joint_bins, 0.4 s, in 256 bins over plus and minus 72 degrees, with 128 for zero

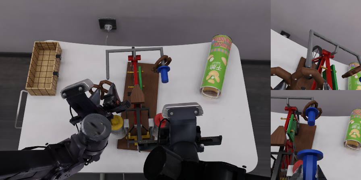R joints 72 71 42 -27 55 49, 220 -89 236, 87 6 -50, 7 -100 0, 17. L joints -55 86 28 37 -46 -49, 310 75 203, 94 -13 -31, 6 -84 53, 44. Camera 2 0 866, 42 0 -91, 0 -100 0

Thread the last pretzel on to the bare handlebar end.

128 128 128 128 128 128 0 129 133 129 132 129 128 0
